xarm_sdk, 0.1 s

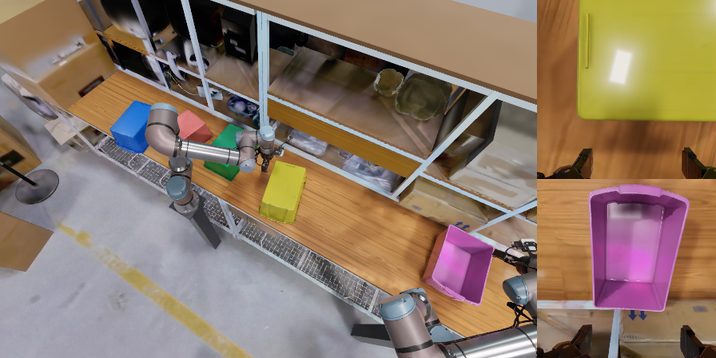R 376 -766 405, 45 1 -89, 0 100 1, 87. L 389 359 174, 0 0 -100, -97 -24 0, 88. Camera -303 -58 1479, 41 25 -88, 51 -86 0
right.set_servo_cartesian([376.0, -765.6, 404.5, 179.4, 27.0, 180.0])
right.set_gripper_position(843)
left.set_servo_cartesian([389.1, 359.4, 174.0, -180.0, 0.0, -76.1])
left.set_gripper_position(850)

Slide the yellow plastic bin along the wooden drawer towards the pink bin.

right.set_gripper_position(850)
left.set_servo_cartesian([387.0, 358.4, 149.0, -180.0, 0.0, -76.1])
